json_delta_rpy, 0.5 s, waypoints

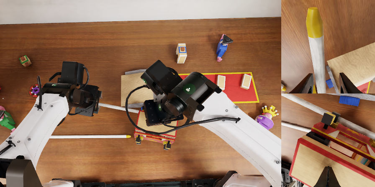R 221 -17 193, 2 26 -97, 16 -95 -25, 0. L 310 175 94, 22 -29 -93, 94 -21 29, 31. Camera 66 30 793, 36 -1 -93, -3 -100 0

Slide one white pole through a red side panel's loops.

{"right": {"position": {"x": -4.2, "y": -6.3, "z": -9.9}, "rotation": {"roll": -1.5, "pitch": 1.5, "yaw": 0.0}}, "left": {"position": {"x": -8.3, "y": 2.2, "z": -4.4}, "rotation": {"roll": -0.7, "pitch": 1.9, "yaw": -0.8}, "grip": 0.34}}
